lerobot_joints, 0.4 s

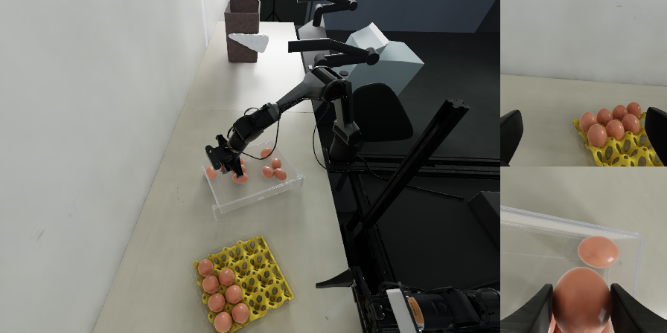R joints 27 118 -87 -25 47 4, 453 -159 108, 41 -16 -90, 51 -78 37, 42. L joints 6 1 1 -2 10 -3, 185 309 224, 99 8 -12, 9 -99 5, 98. Camera 330 399 736, 3 -66 -75, -100 -5 0
{"right_j1.pos": 26.8, "right_j2.pos": 117.6, "right_j3.pos": -87.0, "right_j4.pos": -24.8, "right_j5.pos": 47.3, "right_j6.pos": 4.0, "right_grip.pos": 43, "left_j1.pos": 6.1, "left_j2.pos": 1.1, "left_j3.pos": 0.6, "left_j4.pos": -1.5, "left_j5.pos": 9.9, "left_j6.pos": -2.5, "left_grip.pos": 100}

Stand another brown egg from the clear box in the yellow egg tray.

{"right_j1.pos": 27.4, "right_j2.pos": 117.1, "right_j3.pos": -86.6, "right_j4.pos": -25.3, "right_j5.pos": 46.3, "right_j6.pos": 4.6, "right_grip.pos": 33, "left_j1.pos": 6.1, "left_j2.pos": 1.1, "left_j3.pos": 0.6, "left_j4.pos": -1.5, "left_j5.pos": 9.9, "left_j6.pos": -2.5, "left_grip.pos": 100}
